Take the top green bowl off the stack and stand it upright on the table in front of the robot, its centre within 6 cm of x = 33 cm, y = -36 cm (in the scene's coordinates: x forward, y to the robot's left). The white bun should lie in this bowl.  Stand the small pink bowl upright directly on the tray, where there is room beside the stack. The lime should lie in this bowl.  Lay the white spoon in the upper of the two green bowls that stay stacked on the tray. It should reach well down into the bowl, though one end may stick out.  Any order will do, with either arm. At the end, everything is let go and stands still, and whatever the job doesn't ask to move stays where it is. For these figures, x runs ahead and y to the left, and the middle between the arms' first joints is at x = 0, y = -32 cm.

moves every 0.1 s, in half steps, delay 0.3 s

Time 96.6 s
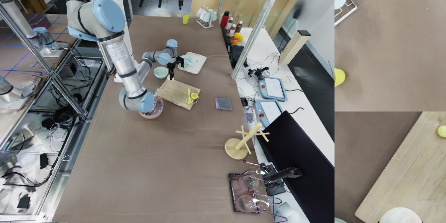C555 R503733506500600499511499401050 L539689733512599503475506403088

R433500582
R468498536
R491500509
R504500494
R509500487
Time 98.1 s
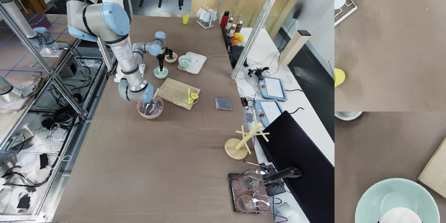C555 R486733529500600500511500401050 L539689733512599503475506403088

R496500504
R496500502
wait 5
R502512500
R502524500
R502534500
R500530500
R500532500
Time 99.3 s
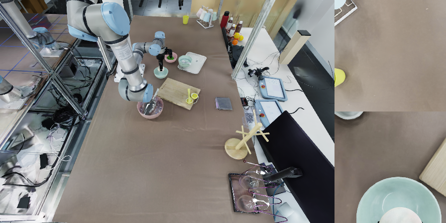C555 R485734529500600500511500401050 L539689733512599503475506403088

R500532500
R500534500
R500534498
R500532498
R500530498
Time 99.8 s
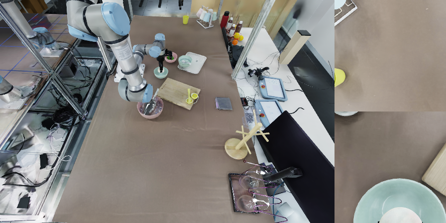C555 R486738529500600500511500401050 L539689733512599503475506403088

R500528498
R500526498
R500524498
R500520500
R500518500
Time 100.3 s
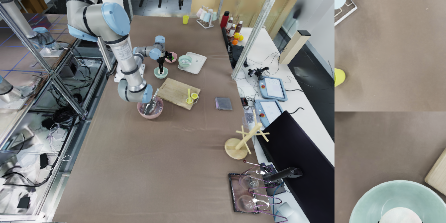C555 R485743529500600500511500401050 L539689733512599503475506403088

R500516500
R502514498
R502514498
R502514498
R500512498
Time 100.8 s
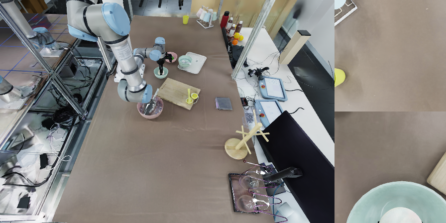C555 R485745529500600500511500401050 L539689733512599503475506403088

R500512498
R500512498
R500512498
R500510498
R500510500
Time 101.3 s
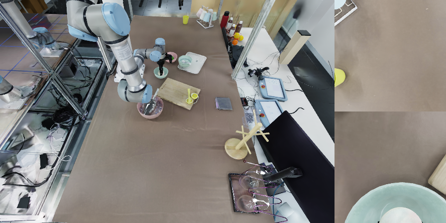C555 R485747529500600500511500401050 L539689733512599503475506403088

R500510500
R500510500
R500510500
R500510500
R500508498500500500518
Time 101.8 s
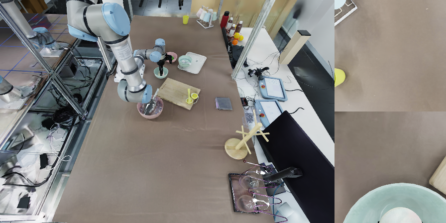C555 R485748529500600500511500401050 L539689733512599503475506403088

R502506498500500500518
R502504498500500500518
R502504498500500500518
R500504498500500500518
R500502498500500500505
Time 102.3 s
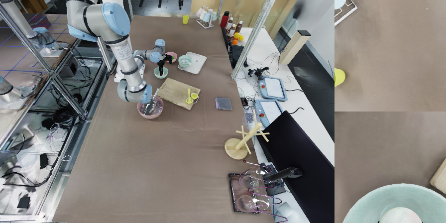C555 R485749529500600500511500401050 L539689733512599503475506403088

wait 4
R500476502
R500452502
R499412486
R500380472
R501362446
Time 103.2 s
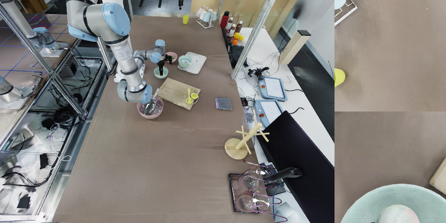C555 R485748529500600499511499401068 L539689733512599503475506403088

R497356420
R496356402
R496356394
R496372400
R497388412
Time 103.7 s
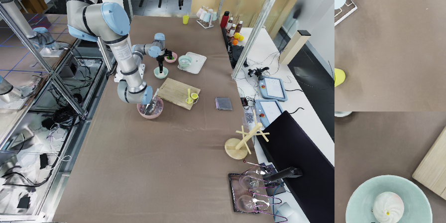C555 R485730522500600500511500401068 L539689733512599503475506403088

R496422436
R498450460
R499472476
R501484488
R502492494
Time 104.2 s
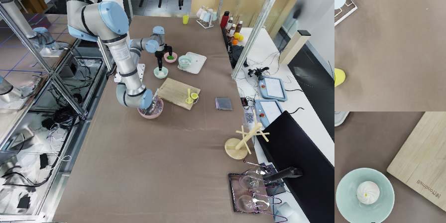C555 R484714509500600500511500401068 L539689733512599503475506403088

R502494496
hold
hold
hold
hold
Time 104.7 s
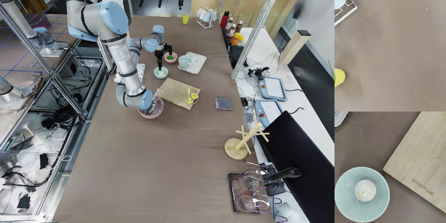C555 R484712508500600500511500401068 L539689733512599503475506403088

hold
L500500500500500500460
L500500500500500500460
L500500500500500500460
hold
L500500500500500500460
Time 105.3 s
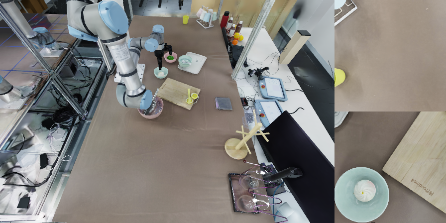C555 R484712508500600500511500401068 L539689733512599503475506403088

L500500500500500500466
L500500500500500500482
L500500500500500500482
L500500500500500500486
L500500500500500500494
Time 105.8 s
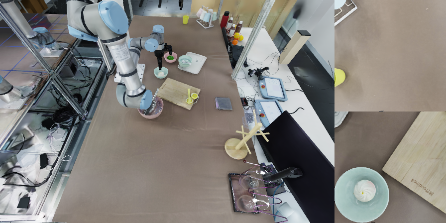C555 R484712508500600500511500401068 L539689733512599503475506403045

L502502494
L510510473
L521522443
L532538402
L539556357498502500500
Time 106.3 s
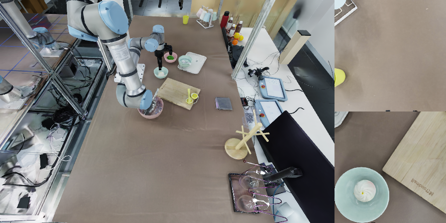C555 R484712508500600500511500401068 L539689733511599503476506403030

L541574315496504500500
L534590274492504500500
L523572314492504500500
L509582285488502501500
L491592258486502503500
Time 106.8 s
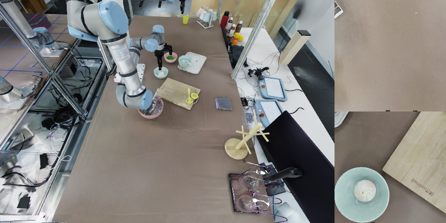C555 R484712508500600500511500401068 L544697714511599502475505403030

L488574302488500503500
L468586270484500505500
L444592245478500507500
L449574293482500505500
L424578266479498509500
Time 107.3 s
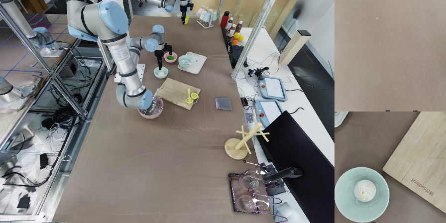C555 R484712508500600500511500401068 L545710682510599496474499403030

L399578252475498512500
L414562301481498511500
L393562288477498513500
L377558289475496516500
L363554288475496518500
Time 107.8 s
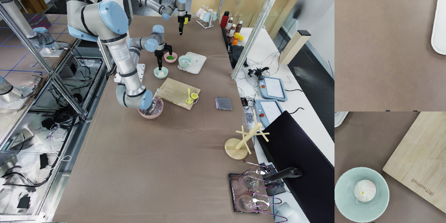C555 R484712508500600500511500401068 L534722647506599485475487404030

L360546300475494520500
L373536329479494519500
L400524374483496515500
L433514418489498511500
L461506452494498506500
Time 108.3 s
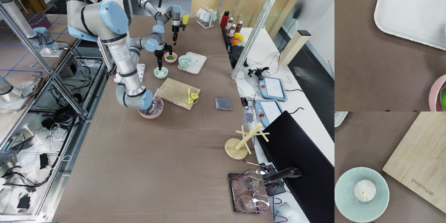C555 R484712508500600500511500401068 L516731617498596474479474406030

L478502473
L489500487
L496498492
L498498496
hold
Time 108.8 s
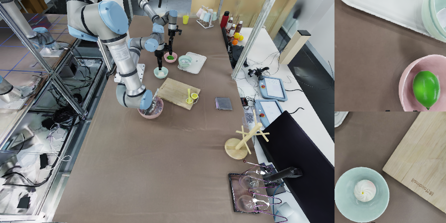C555 R484712508500600500511500401068 L508732607494595469481469407030

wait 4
L508510498
L514516493
L519524491
L519528491
L517530491
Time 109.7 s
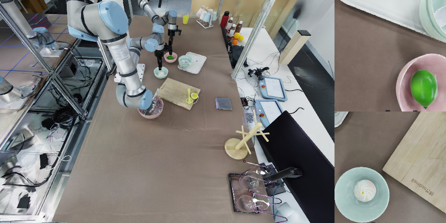C555 R484712508500600500511500401068 L508732606494595469482469407030

L515528491
L511528491
L510526493
L508524494
L508522494
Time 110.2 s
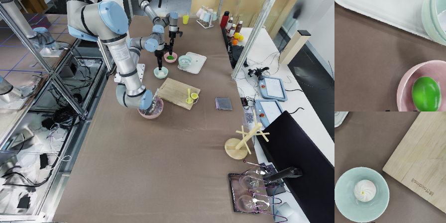C555 R484712508500600500511500401068 L510736605494595469482469407030

L508520496
L506518496
L506514498
L504514498
L502512498
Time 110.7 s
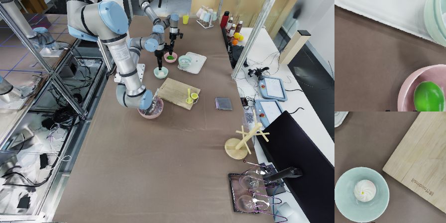C555 R484712508500600500511500401068 L512739604494595469482469407030

L500512498
L500512498
L500512498
L500512498
L500512498
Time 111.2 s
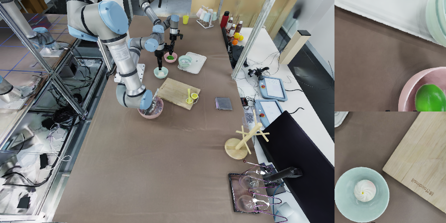C555 R484712508500600500511500401068 L512741603494595469482469407030

L500510498
L500510498
L500510498
L500510498
L500510498
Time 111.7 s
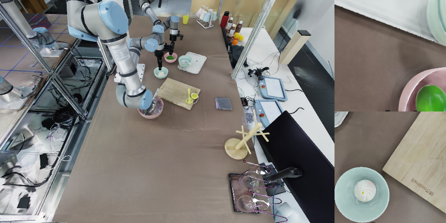C555 R484712508500600500511500401068 L512742603494595469482469407030

L500510498
L500510498
L500508500500500500470
L500506500500500500470
L500504502500500500470
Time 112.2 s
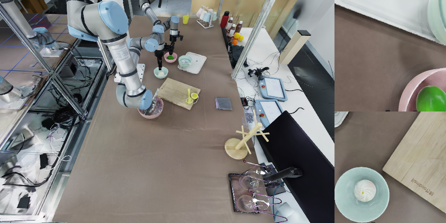C555 R484712508500600500511500401068 L512743602494595469482469407030

hold
L500502502500500500478
L500502502500500500493
hold
hold
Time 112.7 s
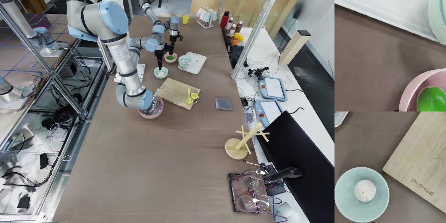C555 R484712508500600500511500401068 L512744602494595469481469407004

L500480502
L502458502
L518422503
L534390502
L562370504
L584356503
L600346502
